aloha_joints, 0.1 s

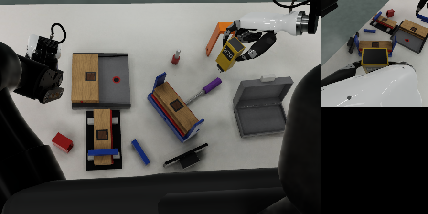R joints 75 -37 0 63 -74 24 32, 434 -120 221, -44 62 -65, 81 58 0, 39, tips -36 116 223, -30 171 204, -40 120 159, -60 125 150, -80 130 142. L joints -92 28 58 -78 51 15 22, 472 331 61, 1 -13 -99, 100 8 0, 73, tips 35 98 227, 27 187 204, 41 123 159, 61 128 151, 82 134 144. Camera 5 181 879, 39 -16 -91, -6 -99 14
[-1.602, 0.483, 1.016, -1.353, 0.886, 0.255, 0.380, 0.78, 0.035, 0.098, 0.227, 0.027, 0.187, 0.204, 0.041, 0.123, 0.159, 0.061, 0.128, 0.151, 0.082, 0.134, 0.144, 1.303, -0.649, 0.005, 1.093, -1.285, 0.414, 0.560, 0.41, -0.036, 0.116, 0.223, -0.030, 0.171, 0.204, -0.040, 0.120, 0.159, -0.060, 0.125, 0.150, -0.080, 0.130, 0.142]

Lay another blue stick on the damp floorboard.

[-1.601, 0.486, 1.014, -1.353, 0.898, 0.255, 0.378, 0.30, 0.035, 0.098, 0.227, 0.027, 0.187, 0.204, 0.041, 0.123, 0.159, 0.061, 0.128, 0.151, 0.082, 0.134, 0.144, 1.303, -0.649, 0.005, 1.093, -1.285, 0.414, 0.560, 0.00, -0.036, 0.115, 0.223, -0.030, 0.170, 0.204, -0.040, 0.120, 0.159, -0.060, 0.125, 0.150, -0.080, 0.130, 0.142]
